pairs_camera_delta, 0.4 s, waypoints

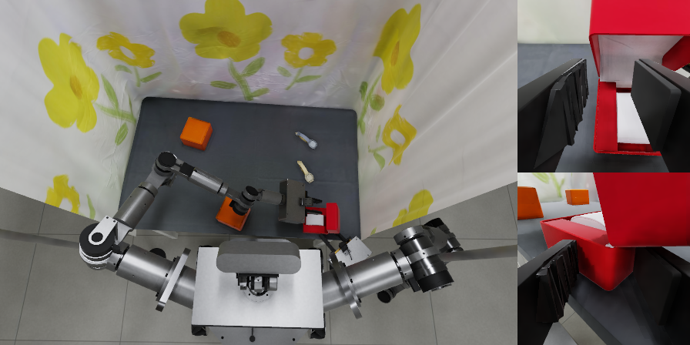R 269 237 1266, -62 -69 37, 78 -60 19, 44. L 216 128 1197, 82 21 53, -5 95 -30, 33. Camera 1301, 0 -30 -95

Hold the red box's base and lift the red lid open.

R: position x=+0 y=+0 z=+0 rotation rx=+0.4 ry=-0.1 rz=-0.2 grip=-1 | L: position x=+4 y=-2 z=+13 rotation rx=+0.0 ry=+0.9 rz=-0.2 grip=-1
